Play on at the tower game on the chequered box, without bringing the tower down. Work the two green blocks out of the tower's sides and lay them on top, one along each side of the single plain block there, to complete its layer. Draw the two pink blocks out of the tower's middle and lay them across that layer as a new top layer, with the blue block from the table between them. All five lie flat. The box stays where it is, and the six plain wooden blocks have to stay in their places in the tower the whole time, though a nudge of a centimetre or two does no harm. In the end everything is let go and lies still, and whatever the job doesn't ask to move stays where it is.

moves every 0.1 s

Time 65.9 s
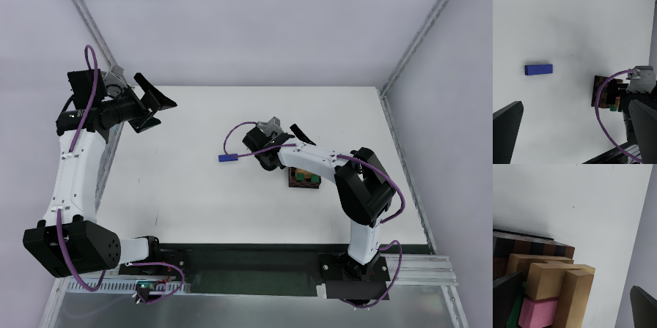C561 R552691368556549567559420510092 L445644371544551574569428510092

R494498489496495495500
R491497491498495496500
R489497492499495497500
R490490492502496498500
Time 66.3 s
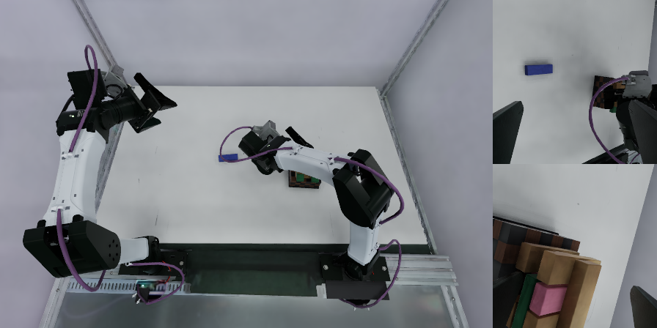C561 R549691366554549568557419514092 L445644371544551574569428510092

R492482493505498500500
R495477494506501503500
R498472495508503507500
R505474496505508513500
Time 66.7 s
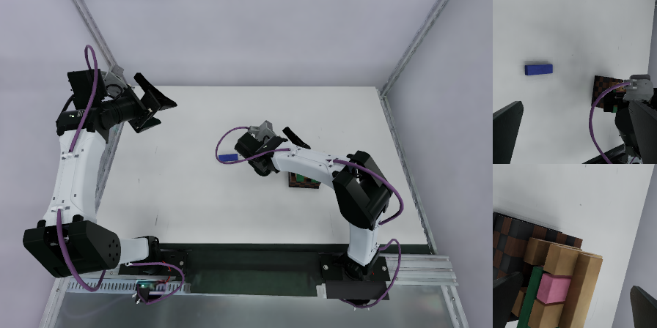C561 R546688365553549569559420512092 L445644371544551574569428510092

R512478495502512518500
R514483494499514523500
R516490492496515526500
R515497491494515527500
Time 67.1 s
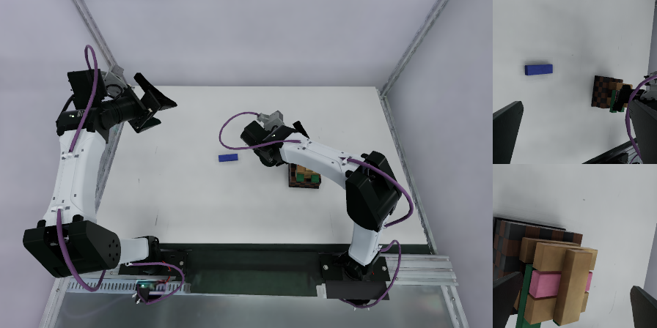C561 R549684365551558563573432503092 L445644371544551574569428510092

R512501489494514528500
R508505489494512526500
R506506490495511524500
R504505490496508519500
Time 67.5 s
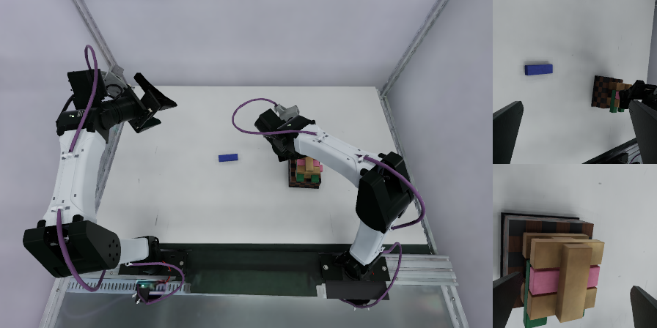C561 R552686364545571554586449496092 L445644371544551574569428510092

R503507490496504513500
R503508490497502508500
R504509491498501505500
R505509494499501504500
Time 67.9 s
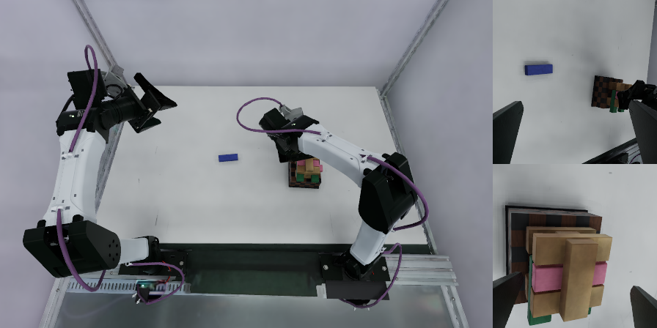C561 R553688362543575550588453495092 L445644371544551574569428510092

R505507496500501505500
R505504497501501505500
R503501497501500504500
R502498497501500504500
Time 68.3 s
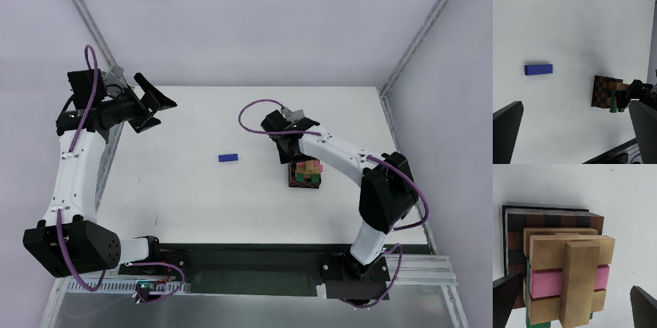C561 R553690362543575550588454495092 L445644371544551574569428510092

R501497496501500504500
R502498496501500504500
R502498496501500503500
R502497497501500503500
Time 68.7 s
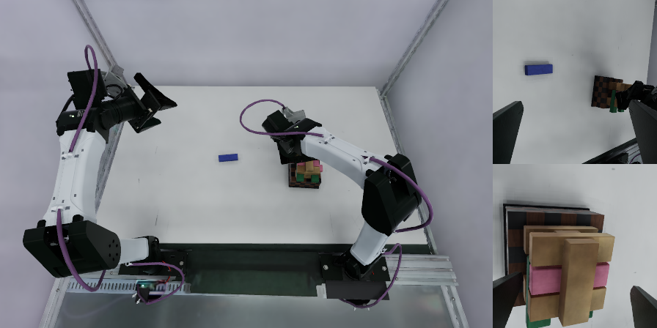C561 R554690361541576551589455494092 L445644371544551574569428510092

R501498499
hold
R500503499
R500503499
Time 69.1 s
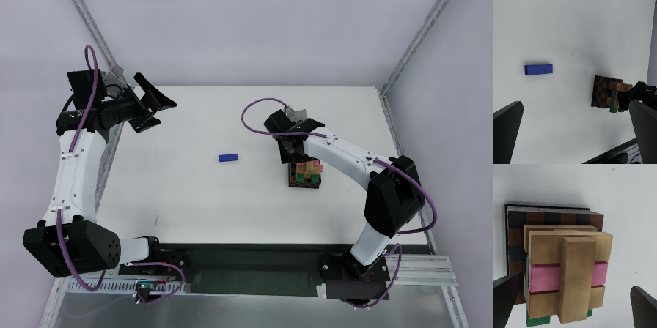C561 R554689361540576551590457494092 L445644371544551574569428510092

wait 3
R505502496497500498500
R510503493495501497500
R515503493494503498500
R518504492493504498500
R519504492492504498500
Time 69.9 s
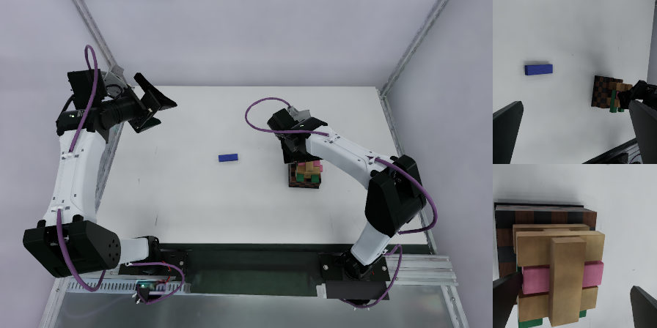C561 R557690361542577548590457492092 L445644371544552574569428510092

R519504491492504498500
R518504491492504499500
R518504491492504499500
R504501495496500499500
